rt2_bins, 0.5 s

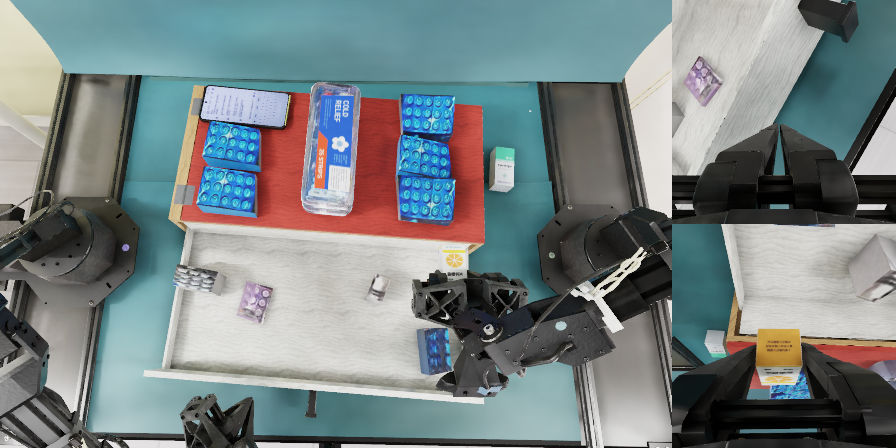R -55 -180 137, 50 1 -86, -2 100 0, 34. L -255 143 48, 60 -34 -73, -78 -45 -43, 0. Camera -163 5 806, 28 0 -96, 2 -100 1

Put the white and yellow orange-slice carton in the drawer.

0 112 172 128 128 129 118 199 128 128 128 128 128 128 255
